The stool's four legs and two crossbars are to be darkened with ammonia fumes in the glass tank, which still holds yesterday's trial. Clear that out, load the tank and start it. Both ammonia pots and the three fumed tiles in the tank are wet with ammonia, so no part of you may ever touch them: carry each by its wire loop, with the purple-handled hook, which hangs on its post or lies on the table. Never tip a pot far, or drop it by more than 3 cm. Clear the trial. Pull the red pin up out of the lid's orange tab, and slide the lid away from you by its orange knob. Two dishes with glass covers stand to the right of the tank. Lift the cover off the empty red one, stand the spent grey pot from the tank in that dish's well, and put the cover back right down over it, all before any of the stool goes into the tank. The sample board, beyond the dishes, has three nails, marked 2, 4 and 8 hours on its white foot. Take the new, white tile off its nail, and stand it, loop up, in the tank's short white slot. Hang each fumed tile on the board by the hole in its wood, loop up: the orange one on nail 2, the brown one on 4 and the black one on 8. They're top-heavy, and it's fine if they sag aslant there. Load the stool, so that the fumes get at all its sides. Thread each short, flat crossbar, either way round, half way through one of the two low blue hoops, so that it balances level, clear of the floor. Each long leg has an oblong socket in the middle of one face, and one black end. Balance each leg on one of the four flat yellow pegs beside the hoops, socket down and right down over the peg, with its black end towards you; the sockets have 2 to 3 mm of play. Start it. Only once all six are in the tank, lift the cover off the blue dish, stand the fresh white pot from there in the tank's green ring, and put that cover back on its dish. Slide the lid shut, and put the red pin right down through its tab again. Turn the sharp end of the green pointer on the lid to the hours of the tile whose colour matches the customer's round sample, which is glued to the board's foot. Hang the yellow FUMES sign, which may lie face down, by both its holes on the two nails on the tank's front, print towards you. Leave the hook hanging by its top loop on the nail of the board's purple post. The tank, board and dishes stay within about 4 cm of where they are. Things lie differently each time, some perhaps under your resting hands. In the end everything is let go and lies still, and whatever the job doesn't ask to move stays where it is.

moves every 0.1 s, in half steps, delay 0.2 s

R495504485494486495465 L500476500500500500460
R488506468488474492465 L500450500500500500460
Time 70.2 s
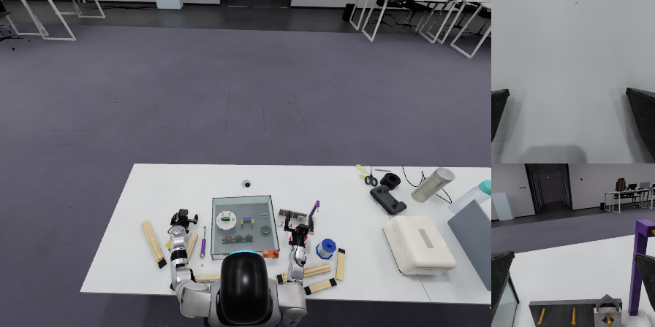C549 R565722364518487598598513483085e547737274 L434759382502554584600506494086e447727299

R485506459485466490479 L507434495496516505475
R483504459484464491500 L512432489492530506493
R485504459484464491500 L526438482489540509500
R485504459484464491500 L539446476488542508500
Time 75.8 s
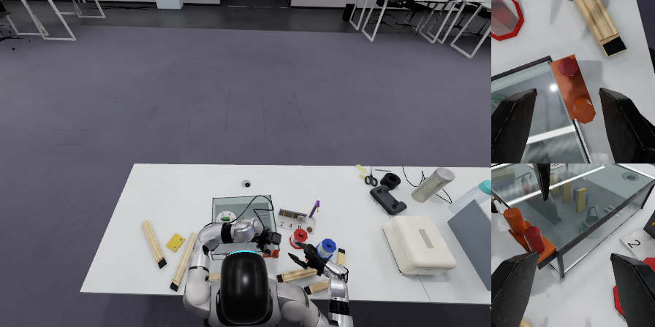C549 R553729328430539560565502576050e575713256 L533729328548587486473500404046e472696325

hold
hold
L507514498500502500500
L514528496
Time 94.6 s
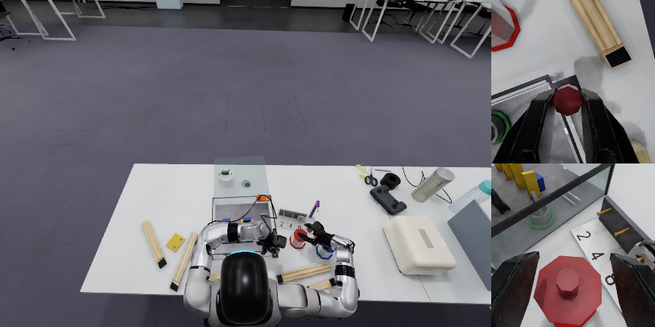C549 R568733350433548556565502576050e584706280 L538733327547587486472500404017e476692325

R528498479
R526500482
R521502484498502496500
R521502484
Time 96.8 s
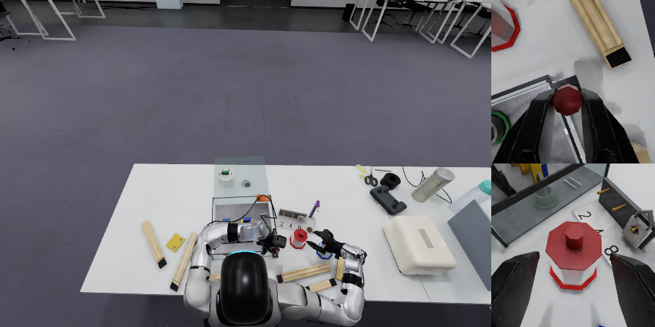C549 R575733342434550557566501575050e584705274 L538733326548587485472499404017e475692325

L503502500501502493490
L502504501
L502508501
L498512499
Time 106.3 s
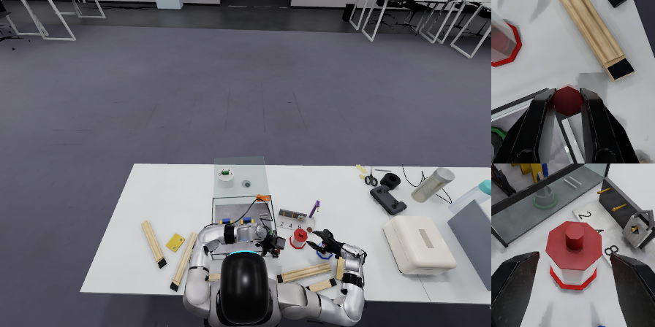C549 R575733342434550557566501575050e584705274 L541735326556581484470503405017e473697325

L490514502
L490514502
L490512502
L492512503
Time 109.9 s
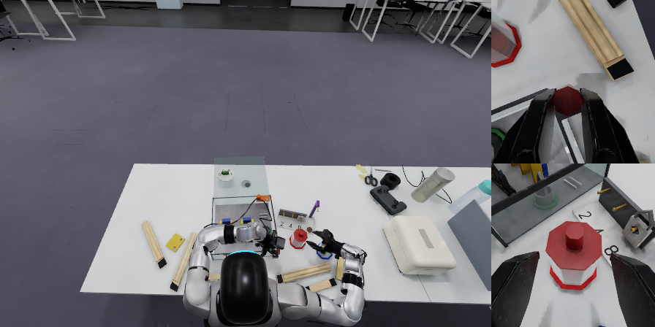C549 R575733342434550557566501575050e584705274 L540735326557581484469502405017e472697325

L495510503
L495508503
L497508503
L497506503
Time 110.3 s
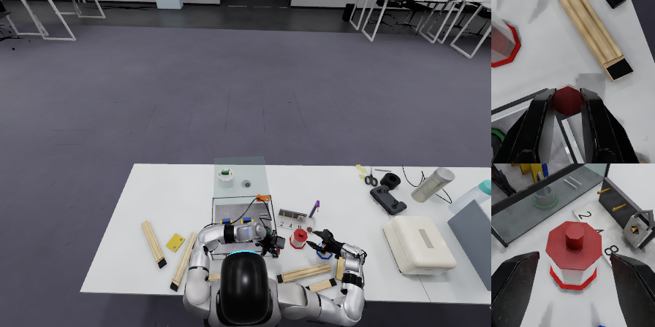C549 R575733342434550557566501575050e584705274 L540735326557581483469501405017e472697325

L497506503
L499506502
L499504502
L499504502
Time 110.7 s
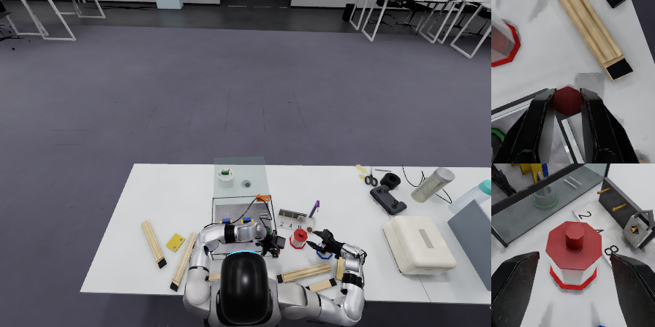C549 R575733342434550557566501575050e584705274 L541735326556581483469501405017e473697325

hold
L500502500
hold
L498502499
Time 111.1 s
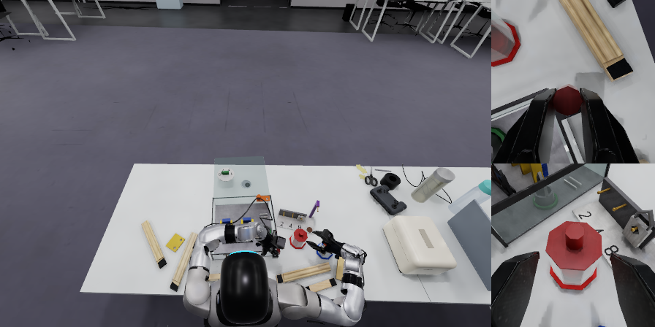C549 R575733342434550557566501575050e584705274 L541735326556581483470501405017e473697325

hold
L498504499
L497504497
L497504497
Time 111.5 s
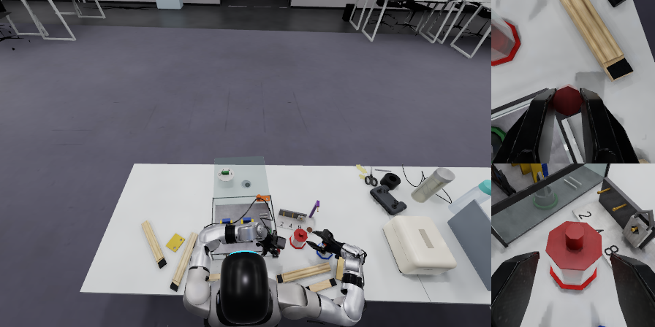C549 R575733342434550557566501575050e584705274 L541735326555582483470501405017e473697325

L497504497
L495504496
L494504498
L494504498
L494506498
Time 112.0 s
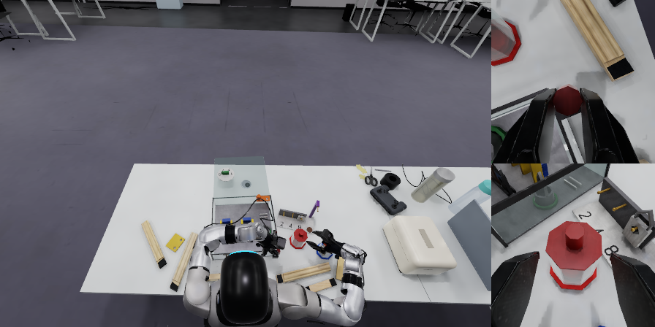C549 R575733342434550557566501575050e584705274 L541735326555582484470502405017e473697325

L493506499
L493506499
L492508501
L493508502
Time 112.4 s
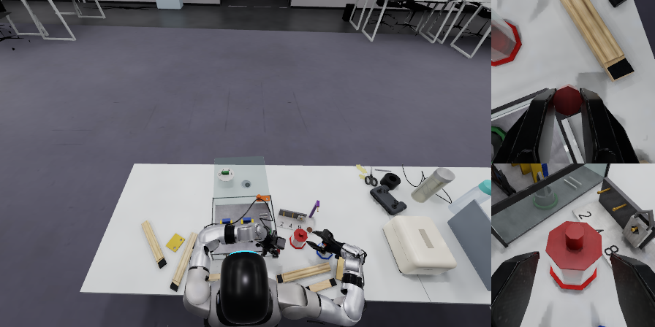C549 R575733342434550557566501575050e584705274 L541735326556581484470502405017e473697325

L493508502
L493510502
L493510502
L495508503
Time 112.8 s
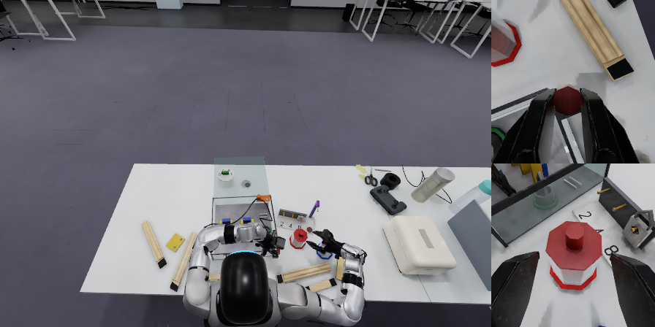C549 R575733342434550557566501575050e584705274 L540735326556581484470502405017e472697325

L495508503
L495508503
L496508505
L497506503
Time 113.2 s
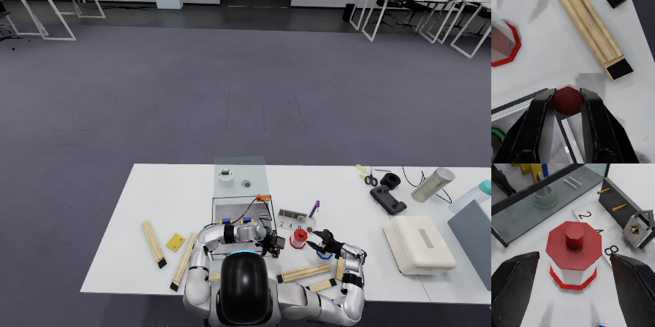C549 R575733342434550557566501575050e584705274 L540735326556581483470501405017e472697325

L497506503
L497506503
L500506503
L500504503
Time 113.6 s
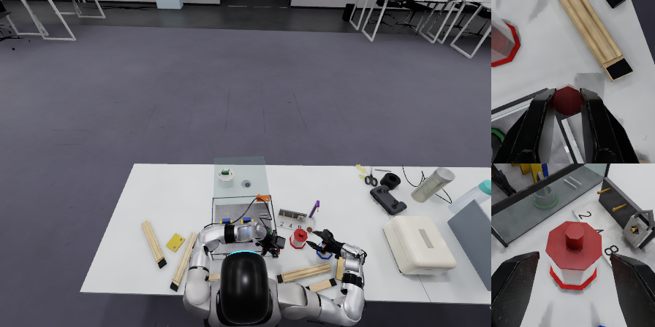C549 R575733342434550557566501575050e584705274 L540735326556581483469501405017e473697325

L499504504
L500504503
L502502501
hold
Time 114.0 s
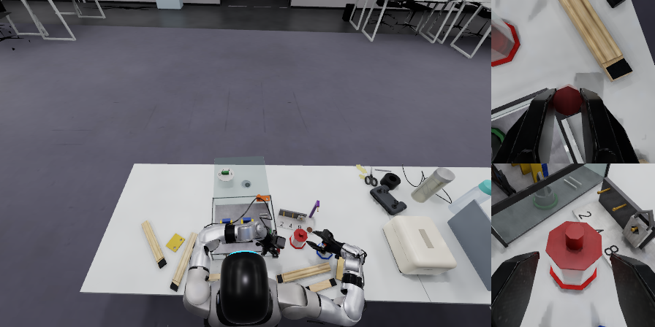C549 R575733342434550557566501575050e584705274 L541735326556581482470500405017e473697325

L500500500
hold
L498500499
hold
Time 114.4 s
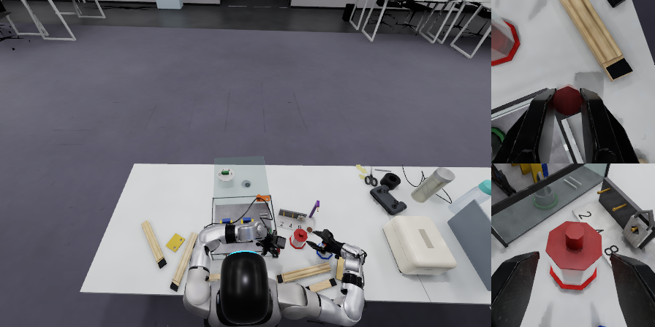C549 R575733342434550557566501575050e584705274 L541735326555582483470500405017e473696325

hold
L500502497
L498502496
L497502497
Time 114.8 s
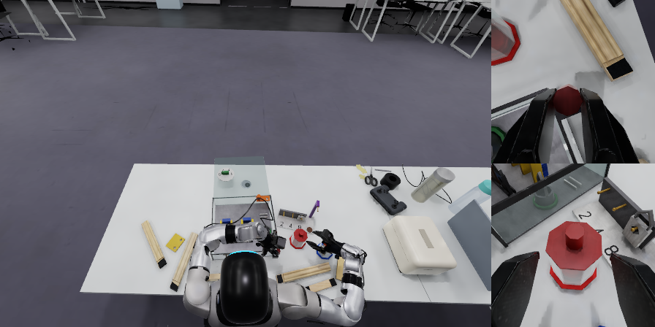C549 R575733342434550557566501575050e584705274 L541735326555582483470501405017e473696325

L497502497
L496504499
L494504498
L493506499
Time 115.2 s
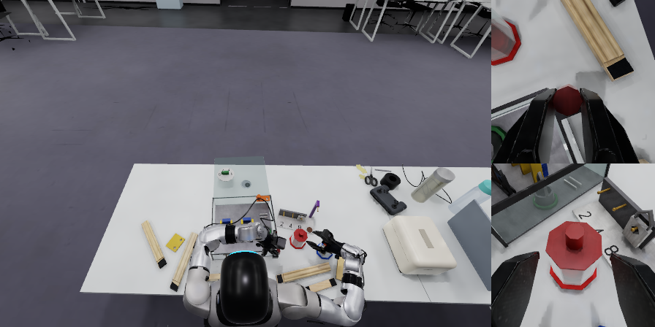C549 R575733342434550557566501575050e584705274 L541735326555582484470502405017e473697325

L494506500
L494506500
L493508502
L493508502
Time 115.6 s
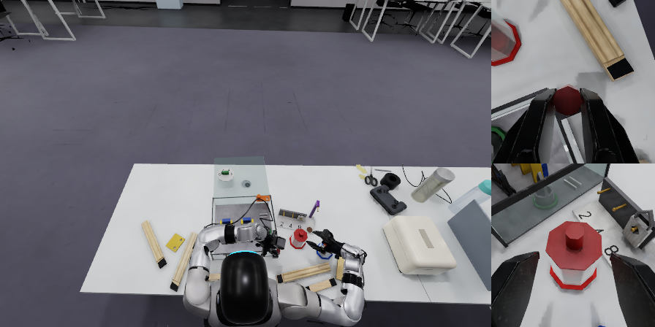C549 R575733342434550557566501575050e584705274 L541735326556581484470502405017e473697325

L493508502
L495508503
L495508503
L495508503
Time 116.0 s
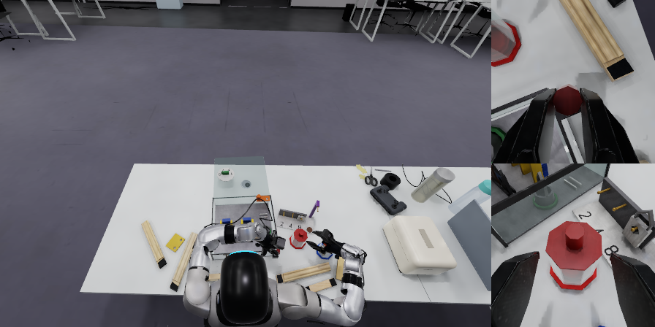C549 R575733342434550557566501575050e584705274 L540735326556581484470502405017e473697325

L496508505
L496508505
L500500500500500500490
hold
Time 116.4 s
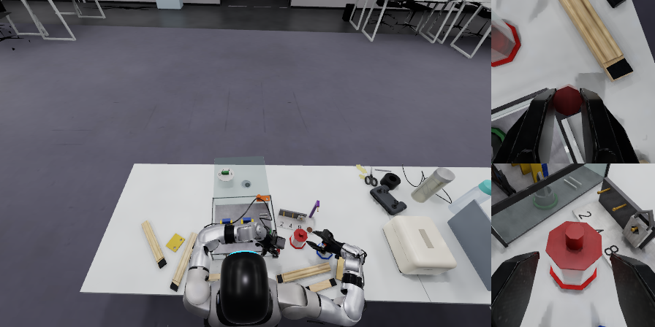C549 R575733342434550557566501575050e584705274 L540735326556581483470501405017e473697325

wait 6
L499496502
L499494502500500503490
L493494505500496513490
L486496507500494524490
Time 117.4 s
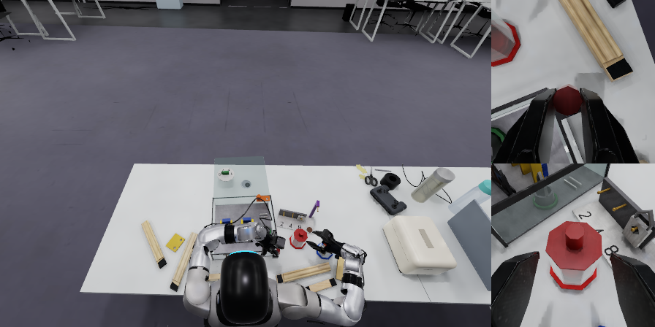C549 R575733342434550557566501575050e584705274 L540735326556581483470501405017e473696325

L491496508500496518490
L496494505499498507490
L503494503
L504492501
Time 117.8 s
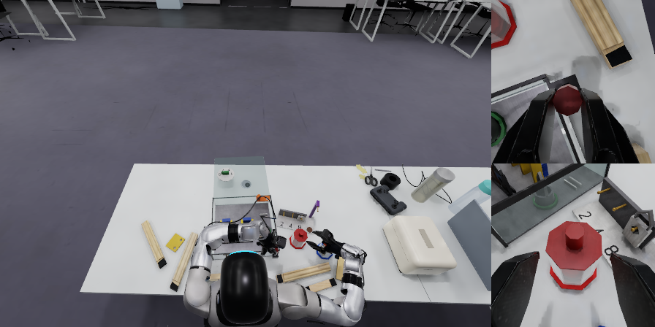C549 R575733342434550557566501575050e584705274 L538735326546587484472498404017e476693325

L504492501
L504492501
L504492501
L504494501
